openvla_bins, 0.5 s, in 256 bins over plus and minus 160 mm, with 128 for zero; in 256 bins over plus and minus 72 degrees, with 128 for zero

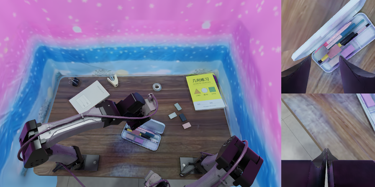R 32 388 738, -66 -30 69, 65 -68 32, 0. L -13 127 787, 50 16 85, 44 80 -41, 50. Camera 891, -1 -49 -87

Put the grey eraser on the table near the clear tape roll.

128 128 128 128 128 128 0 116 147 170 127 107 73 161
